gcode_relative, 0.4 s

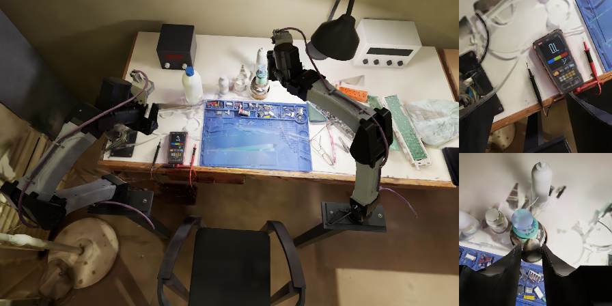R 479 -96 220, 88 22 -42, 24 -97 0, 22. L 224 325 212, 61 -28 -74, -42 -91 0, 75. Camera -238 25 984, 42 2 -91, 6 -100 1

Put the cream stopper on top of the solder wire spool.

T1 G91 G1 X26.7 Y15.1 Z-14.6 A0.3 B-0.7 C-0.1 S10.9
T2 G91 G1 X0.0 Y0.0 Z0.0 A0.0 B0.0 C0.0 S74.8
